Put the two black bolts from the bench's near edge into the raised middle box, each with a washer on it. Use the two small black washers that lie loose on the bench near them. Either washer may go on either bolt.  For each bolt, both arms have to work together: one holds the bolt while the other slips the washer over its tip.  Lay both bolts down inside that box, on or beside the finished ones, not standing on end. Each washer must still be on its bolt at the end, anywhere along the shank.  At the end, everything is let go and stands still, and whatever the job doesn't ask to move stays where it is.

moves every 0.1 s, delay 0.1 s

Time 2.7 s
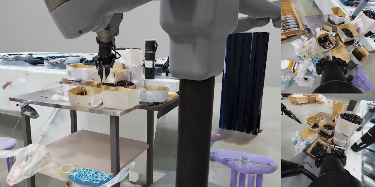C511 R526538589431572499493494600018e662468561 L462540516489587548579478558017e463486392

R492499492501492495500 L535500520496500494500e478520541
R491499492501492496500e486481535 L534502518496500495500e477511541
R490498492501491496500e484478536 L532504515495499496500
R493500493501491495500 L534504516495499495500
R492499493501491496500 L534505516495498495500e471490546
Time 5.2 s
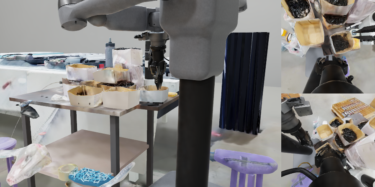C511 R510535572461588471440500580018e626448606 L521552538506599514556485581017e441477481

Re496493502
hold
hold
hold
hold
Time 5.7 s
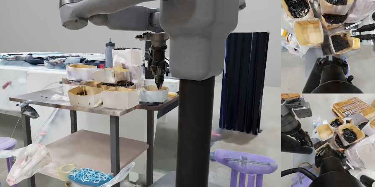C511 R509535572462588472440500580018e625447607 L522552539505599514556485581017e441477482

L500510503502495498500
L501520506504490496500
L501528503504488495500
L502526503504489495500
L502518500502493497500
L501515500502494497500e504521485
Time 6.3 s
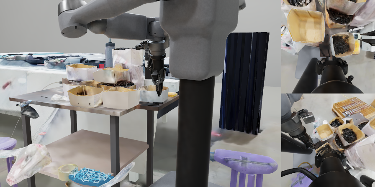C511 R509535572462588472440500580018e625447607 L522561542509597523542476587017e441484477

L501514502503494497500e505523483
L502514501502494497500
L502510502502495498500
L500509501501496498500
L500509499
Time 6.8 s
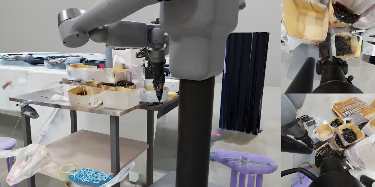C511 R509535572462588472440500580018e625447607 L523567544510595528533470590017e443492471

L499509499e504511493
L500508499e504511494
L500507498
L499504499
L499504498
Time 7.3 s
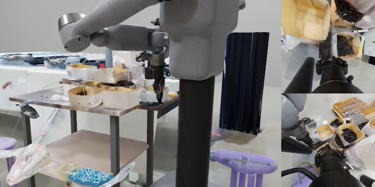C511 R509535572462588472440500580018e624447607 L524569544511595528532470590017e444495469

L499503498
L498503498
L498503498
L499503498
L499503498
L498503498
L498503498
L499503498
L498503498
L498503498
L499503498
R498501498501500499500 L498504498500499500484
R496503496502500498500 L498504498499499500484
R496504495502499497500 L499503497499499500491
R496504495502499496500 L499502498499500500495
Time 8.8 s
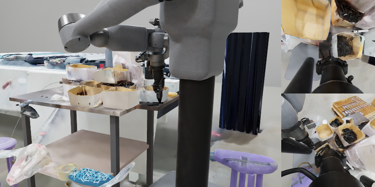C511 R508535572463589473440499580018e620444609 L523570544510595529532469590005e444495468

R495504497503500496500 L499492496499500500495
R495505498504500496500 L498481495499500500495
R496505497503500496500 L492470495504505501495
R496505496503500497500 L484467495507510502495
R497503498 L486476495505508502495
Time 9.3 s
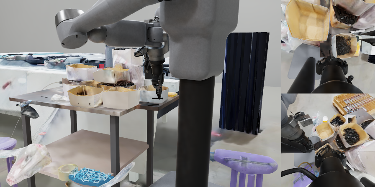C511 R505537569469592477440500580018e607432612 L521563541511595529536469588005e442491466

R498503497502499497500e477479500 L484477496506509502495
R496504496502500496500e469474499 L480475493508514503495
R497503499503500498500 L483482495506509502495
R497503498502500498500 L484485495507510502495
R496504495502500496500e470479496 L481483494509515503495
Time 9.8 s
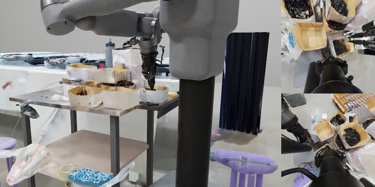C511 R503539568473594481440499580018e595423612 L513553539514592537553461575005e436481452

R494505495503499496500e462473493 L475484492511515504495
R495505498504499496500 L478487493512514504495e504484445
R495505497503500496500 L480491491511513504495e508487445
R494505495503500497500e466481490 L482491492512513504495
R494506495503500497500e462476485 L483492492512514504495
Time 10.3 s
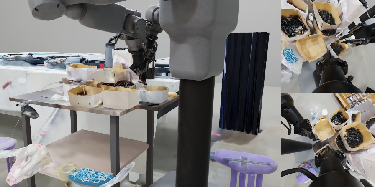C511 R500541565480597485440500580018e580415610 L503546537520583552574452548005e437472427

R495507497504499496500 L483494491511514504495
R494507497503500496500 L482494492512513504495
R494507496503500496500e466485484 L479495492512513504495
R494506496503500496500e463481478 L480497491511512504495
R494506498504499496500 L481498493512512504495
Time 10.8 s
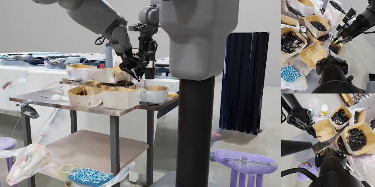C511 R498545563487599490440500580018e563407603 L495541535530571563586451514005e444464406

R493508497503500497500 L483499493512512503495
R493509495503500497500e467490478 L481499492512512503495
R494510495503500496500e463486471 L480499493512512504495
R494510498504499496500 L480499493512512504495
R494511498503500497500 L481499494512512504495
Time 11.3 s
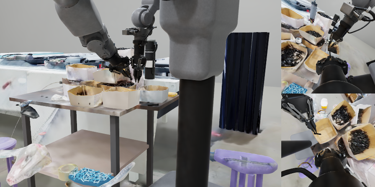C511 R494549561493600495439500580018e546402592 L487539532543557570588457480005e449461398

R495511495502500497500e473499479 L481500494513512504495
R496512495502500497500e473498478 L482501494513512503495
R496512499502499497500 L482502494512512503495
R497513499502500498500 L483501495513512504495
R498514498 L483500495513512504495
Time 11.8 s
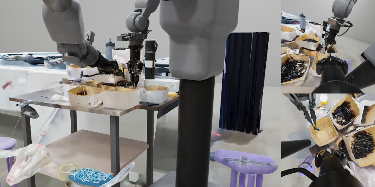C511 R492554559498600499439499579018e535403585 L480537530557542571582472450005e449462399

R500514498 L483501495513512504495
R500514499 L483500496513512504495
R501508500 L488501498507507502495
R501508500 L489501499506506502495
R500508499 L491499498509508502495e497512509
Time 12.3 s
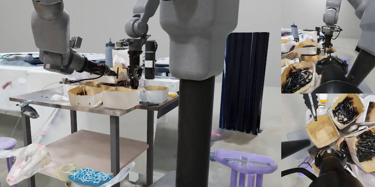C511 R492560559498600500440499580018e530407585 L474536528569531566571488431005e445465405

R501509499 L489500499508507502495e497513510
R501505500 L492501500505503501495
R501505500 L494500500504503501495
R500506500 L495499498505505502495
R501507500 L493498499506506502496
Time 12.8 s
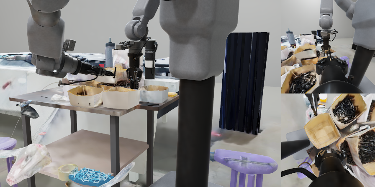C511 R492563558498600500440499580018e529409585 L470536528575526561564498423005e444469409

R500507500 L492499499506505502496
R500505499 L493500500505504501496
R500503499 L496500500503502500496
Re501504504
Re502504504
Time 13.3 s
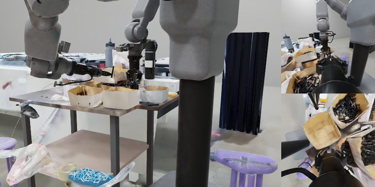C511 R491565559498600500439499580018e528411586 L468535527578523558558506419005e442471413

hold
hold
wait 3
R501505500
R501509500
R501510499
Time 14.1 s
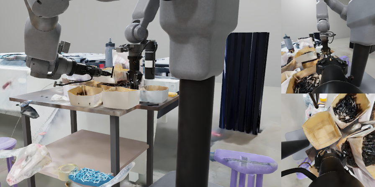C511 R492566558498600500439499580018e528413587 L468535527578523558558506419005e442472413

R500507499
R500506499
R500507500
R501506500
R500506500e500508505
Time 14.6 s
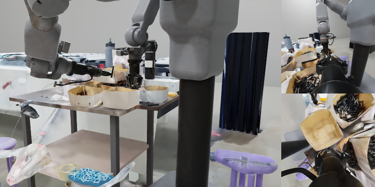C511 R492570558498600500440499580018e526416587 L468535527578523558558506419005e442472413

R500506500e500509505
R500504499
R500503499
R500503499
R500503499
R500503499
R500503499
R500503499
R500503499
R500503499
R500503499
R500503498
R500503499
R500503499
R500503499
R500503499500500499495 L502500502
R500503498500500499495 L505500504
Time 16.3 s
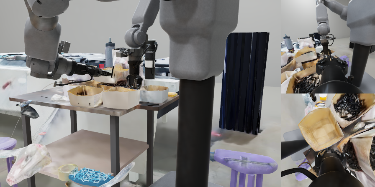C511 R492571559499600500439499580016e526418588 L468535527578523558558506419005e442472413

R501503498499500500494 L507500505
R502502497499500500495 L508500504
R502502497499500500495 L508500505
R502503497499499500495 L509500506
R502497497499499500495 L510500506
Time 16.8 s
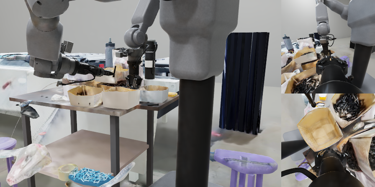C511 R491571559499600501439499580011e526418588 L470535530578522558558506419005e442472413

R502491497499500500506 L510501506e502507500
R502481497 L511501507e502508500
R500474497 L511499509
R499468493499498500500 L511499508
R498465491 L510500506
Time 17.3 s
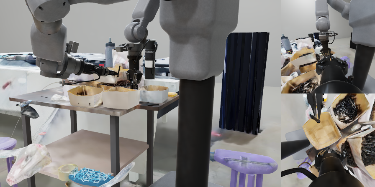C511 R491564558499600500439499579011e529412588 L475535533578523558558506419005e442474414

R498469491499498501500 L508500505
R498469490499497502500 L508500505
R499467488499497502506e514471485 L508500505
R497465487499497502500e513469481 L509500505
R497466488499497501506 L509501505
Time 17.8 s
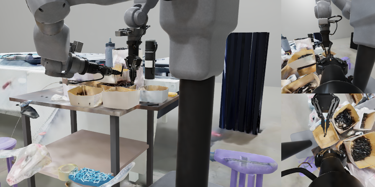C511 R489547553496600498436499577006e536400584 L478535536578522558558507419005e442475415

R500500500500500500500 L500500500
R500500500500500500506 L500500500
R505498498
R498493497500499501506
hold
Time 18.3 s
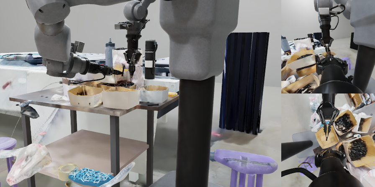C511 R489542551495600497435499576001e539395581 L479535537578522558558506419005e442475416

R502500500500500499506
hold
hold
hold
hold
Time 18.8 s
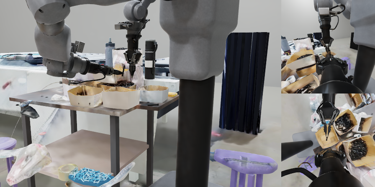C511 R489542551496600497435499576000e539395581 L479535537578522558558506419005e442475416

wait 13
R502509504499504501517
R504517508498507502517
R508527511498510503514
R508530511498511503500e496519516
R510527508497509501500
R505523505498505500500
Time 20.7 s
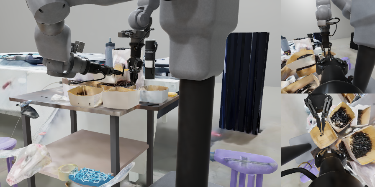C511 R491552556491600496446499584017e538401586 L479535537578522558558506419005e442475416

R501520502
R500517501500502501500
R500514501e497515509
R501512500e499514510
R499509500
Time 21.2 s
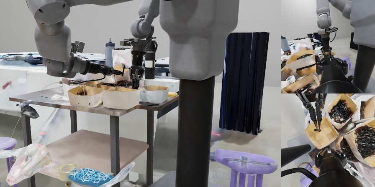C511 R492561557490599495450499586017e535408590 L479535537578522558558506419005e442475416

R499507500499501501500
R499507500
R500507501
R499507501
R499505501500501500500
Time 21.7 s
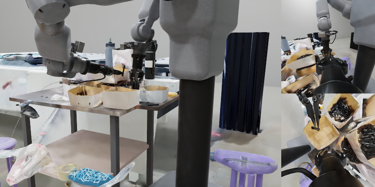C511 R492564557490599494450500587017e534412592 L479535537578522558558506419005e442475416

R499503500
Re502504504
Re502504504
hold
hold
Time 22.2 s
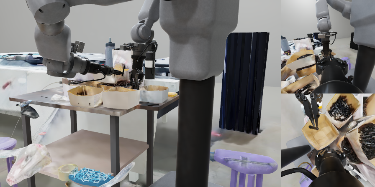C511 R492565557490599495451500587017e534414593 L479535537578522558558506419005e442475416

hold
R499505499
R498509498
R498510497
R499507498
R499506498
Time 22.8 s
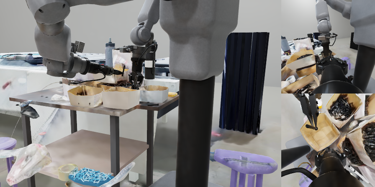C511 R492568557490599495451500587017e533416593 L479535537578522558558506419005e442475416

R499506499
R499505499e501509505
R499505500e501509506
R500506499
R500505499
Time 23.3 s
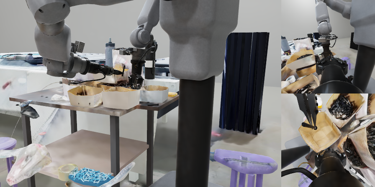C511 R491571557490599495451500587017e532420595 L479535537578522558558506419005e442475416

R500503499
R500503499
R500503499
R500503499
R500503499
R500503499
R501503499
R501503499
R501503499
R501503499
R501503499
R501503499
R501503499
R501503499500500500495
R501503499500500500495
R501503499500500500494
R502502498499500500495
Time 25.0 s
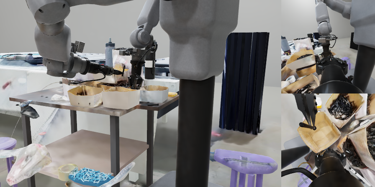C511 R490571557489599495451499587012e532420595 L479535537578522558558506419005e442475416

R502502498499500499495
R502503497499500499495
R502503498500500500495
R502502498500500500506
R502502497
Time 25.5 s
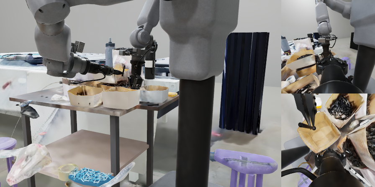C511 R490571557489599495451499587011e532420595 L479535537578522558558506419005e441475416

R502502497
R502503498
R502503498
R502502498
R502502498
R502503498
R502503498
R502502498
R502502498
R502503498
R503497498 L501500500
R503491498 L502500501
R503481498 L502500501
R502474498 L502501501
R500468494499498501500 L502501501
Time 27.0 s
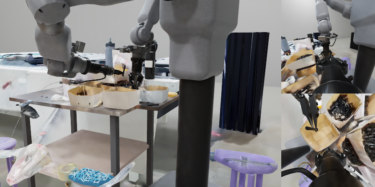C511 R491567557489599495451499587011e534416594 L480535538578522558558506419005e441475416

R499465491498497501500 L503501501
R498469492 L502501500
R497469491499498502500e511472487 L502501500
R498467488499497502500e512469483 L502501500
R497465489499497502500 L502500501
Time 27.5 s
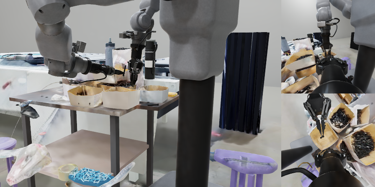C511 R490551553487599493448500586011e542404591 L480535538578522558558507419005e441476416

R497466488499497501500 L502501501
R496466487499497502500e515473483 L502501500
R496468488499497502500e514473480 L502501500
R498480493
R498484494500498501500
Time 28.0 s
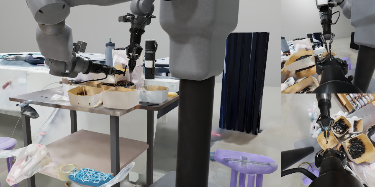C511 R488535548485598490444500583011e549391583 L481535539578522558558507419005e441476416

R499484493
R499484493499498501500e507484484 Le503504497
R499488494e505485483 Le503504497
R500491498
R500492498
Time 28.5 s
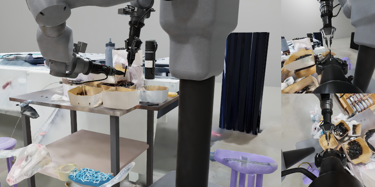C511 R487528545484598489442500582011e552385578 L481536538578523558558506419005e442477416

R500493497500499501500
R499493497
R500494497e503492490
R500494497e502492488
R500496498
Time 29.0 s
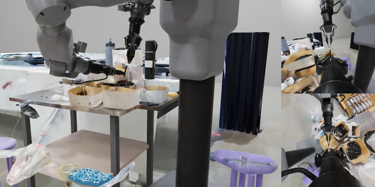C511 R486524544483598489441499581011e554383576 L481535538578522558558506419005e442477416

R501498499
hold
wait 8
R496502496
R492504493
R490504493
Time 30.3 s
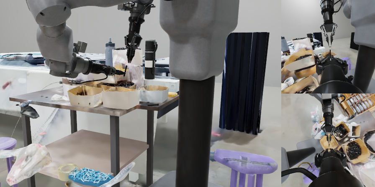C511 R486524543484598489441499581011e553382574 L481535538578522558558506419005e442477416

R492502496
R495503498
R496504499
R497505499
R497504500
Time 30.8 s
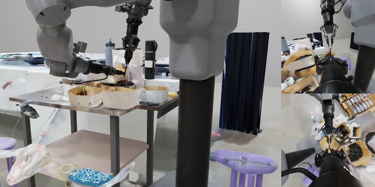C511 R484526541484598489441499581011e549383573 L481535538578522558558506419005e442477416

R497504500
R497504500e497506507
R498504500e497506508
R498504499
R498503500
